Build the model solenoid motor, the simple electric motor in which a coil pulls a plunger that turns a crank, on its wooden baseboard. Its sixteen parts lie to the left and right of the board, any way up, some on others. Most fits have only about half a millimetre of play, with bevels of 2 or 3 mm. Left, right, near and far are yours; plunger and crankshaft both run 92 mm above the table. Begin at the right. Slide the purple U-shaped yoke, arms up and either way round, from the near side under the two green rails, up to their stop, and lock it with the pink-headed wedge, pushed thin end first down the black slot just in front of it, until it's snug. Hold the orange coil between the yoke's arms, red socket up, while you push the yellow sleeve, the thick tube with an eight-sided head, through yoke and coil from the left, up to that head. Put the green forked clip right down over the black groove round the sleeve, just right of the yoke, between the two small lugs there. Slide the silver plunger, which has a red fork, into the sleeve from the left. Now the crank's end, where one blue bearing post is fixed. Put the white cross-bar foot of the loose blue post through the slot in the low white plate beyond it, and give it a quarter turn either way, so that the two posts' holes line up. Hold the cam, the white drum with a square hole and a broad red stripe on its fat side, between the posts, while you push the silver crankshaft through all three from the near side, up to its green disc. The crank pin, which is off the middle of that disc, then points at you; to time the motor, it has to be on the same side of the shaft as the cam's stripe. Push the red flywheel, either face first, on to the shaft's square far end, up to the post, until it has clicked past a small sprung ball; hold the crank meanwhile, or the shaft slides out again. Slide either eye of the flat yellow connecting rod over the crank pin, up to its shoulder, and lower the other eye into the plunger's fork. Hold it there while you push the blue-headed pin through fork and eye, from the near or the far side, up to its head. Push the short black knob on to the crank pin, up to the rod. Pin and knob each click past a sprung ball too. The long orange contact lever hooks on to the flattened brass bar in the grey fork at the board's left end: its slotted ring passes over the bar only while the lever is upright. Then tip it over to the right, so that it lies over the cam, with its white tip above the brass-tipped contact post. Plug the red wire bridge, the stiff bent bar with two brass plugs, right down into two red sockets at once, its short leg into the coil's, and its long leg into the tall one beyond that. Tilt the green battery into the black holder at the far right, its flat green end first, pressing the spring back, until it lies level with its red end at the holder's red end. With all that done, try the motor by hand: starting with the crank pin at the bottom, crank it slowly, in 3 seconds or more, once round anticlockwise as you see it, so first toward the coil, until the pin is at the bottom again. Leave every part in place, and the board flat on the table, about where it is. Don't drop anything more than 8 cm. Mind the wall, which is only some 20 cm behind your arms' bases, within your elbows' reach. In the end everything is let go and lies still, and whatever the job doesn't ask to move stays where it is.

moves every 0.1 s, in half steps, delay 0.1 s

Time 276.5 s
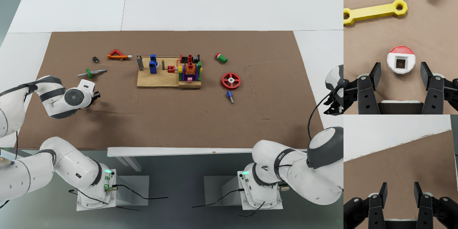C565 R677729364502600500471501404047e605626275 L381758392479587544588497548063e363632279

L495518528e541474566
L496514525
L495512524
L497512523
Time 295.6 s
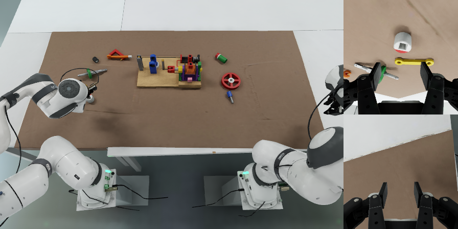C565 R677729364502600500471501404047e605626275 L384737389475586544422508438063e345652258

L499506503517448481500
L499508503517448481500
L500508504517450481500
L500508504518450479500
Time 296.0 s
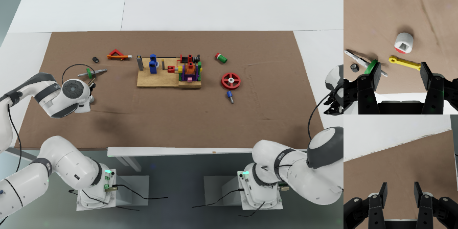C565 R677729364502600500471501404047e605626275 L384737389471586543442520421063e347650260

L500508504518450479500
L498508505518450479500
L498508505518450479500
L500508504518450479500
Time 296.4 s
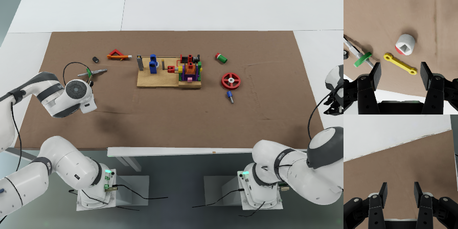C565 R677729364502600500471501404047e605626275 L384738389469585543466532412063e349647261

L500508504520450478500
L500508504520450478500
L498508505520450478500
L498508505518450479500
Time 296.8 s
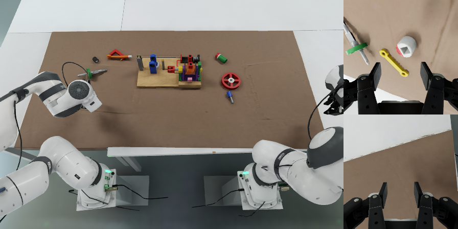C565 R677729364502600500471501404047e605626275 L384739389467585542492542410063e351645262

L500508504518450479500
L501508506520450478500
L500508509521450479500
L499508507521450479500
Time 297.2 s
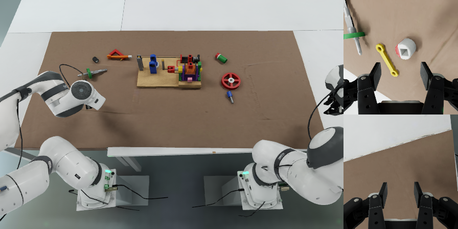C565 R677729364502600500471501404047e605626275 L385740389466584541520549415063e354642263

L498508508521450479500e522478520
L499506510520450478500e521478521
L499506510520450478500
L500504512520450478500
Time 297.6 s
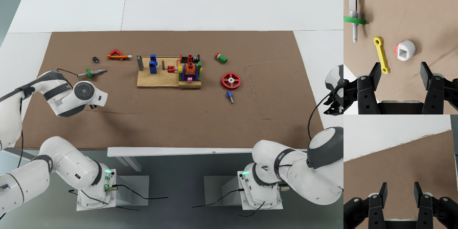C565 R677729364502600500471501404047e605626275 L385741388464584541545554429063e356640265

L501504511520450478500
L500506512521452479500
L500506512521452479500
L500508512521450479500
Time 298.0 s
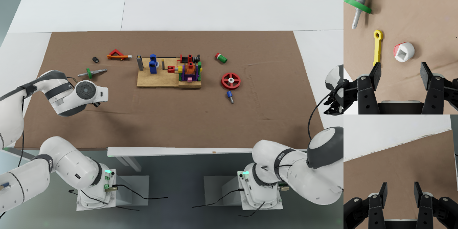C565 R677729364502600500471501404047e605626275 L385741388463584540566553448063e357639267

L498508513520450478500
L498508513520450478500
L498506513521450479500
L497506511521450479500
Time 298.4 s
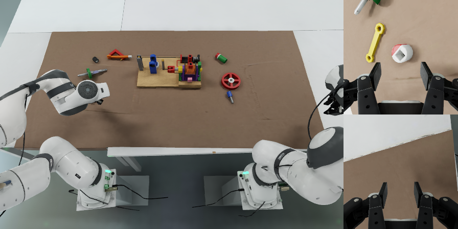C565 R677729364502600500471501404047e605626275 L386742389463584539582549471063e360637268

L497506511521450479500
L497508511520450478500
L497508511520450478500
L497508511521450479500
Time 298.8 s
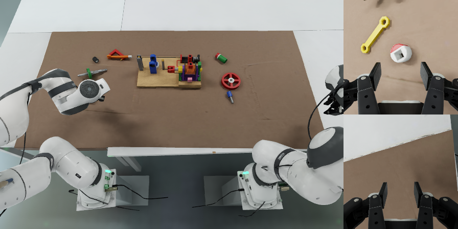C565 R677729364502600500471501404047e605626275 L386743389462585537591542498063e362635270

L497508511519450480500
L497508511519452480500
L498508513521452479500
L496508514521450479500
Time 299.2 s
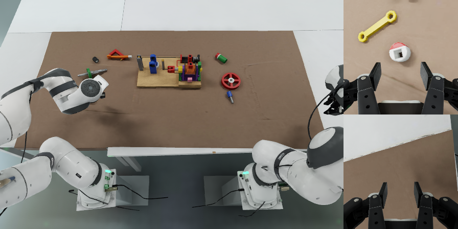C565 R677729364502600500471501404047e605626275 L386744389462585536592531524063e364633271

L495508512520450478500
L495508512518450479500
L495508512519450480500
L495508512521450479500
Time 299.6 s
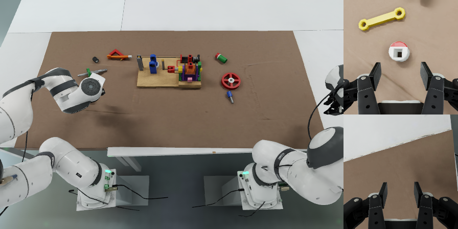C565 R677729364502600500471501404047e605626275 L386745389462586534585518549063e366632273

L495508512521450479500
L492516514519454480500
L491520517515460482500
L489520517511470487500
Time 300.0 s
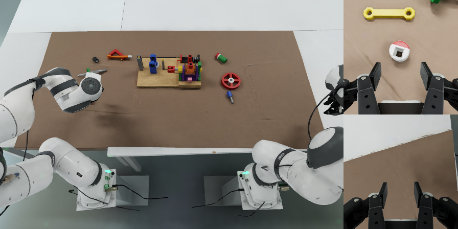C565 R677729364502600500471501404047e605626275 L386746389462586534572505569063e369631274

L489520517508480493500
L487520518504488495500
L486520519503494498500
L483522519
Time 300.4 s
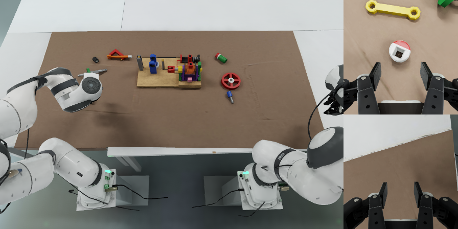C565 R677729364502600500471501404047e605626275 L386748390463587532565500576063e371629277

L483520519
L484514516
L484510516
L486504517
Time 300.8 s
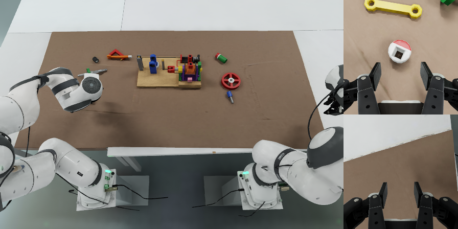C565 R677729364502600500471501404047e605626275 L385751390463587531564500577063e373628280

L486504517
L487502514
L488504511
L492504507
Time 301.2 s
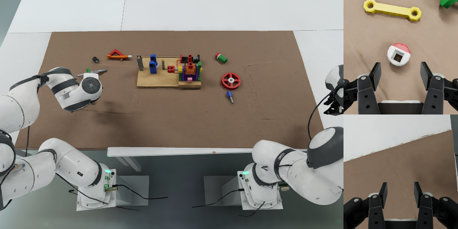C565 R677729364502600500471501404047e605626275 L384751392463587533564499577063e373628280

L497502504
hold
hold
hold
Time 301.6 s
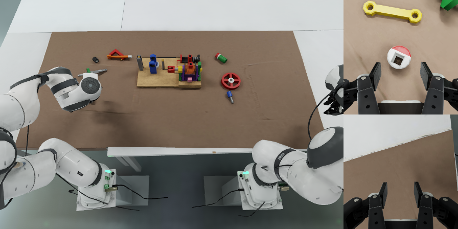C565 R677729364502600500471501404047e605626275 L384751392462587533564499577063e374627281

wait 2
L494512506
L487524510500504500500
L484534511
L482532508
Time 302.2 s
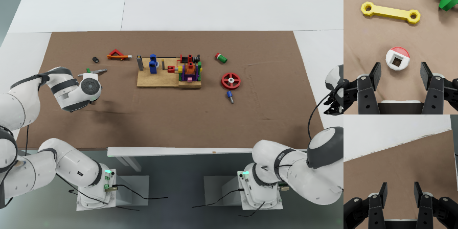C565 R677729364502600500471501404047e605626275 L383752393463586534565498576063e374627282

L484528509
L487524510
L488520511
L489520509
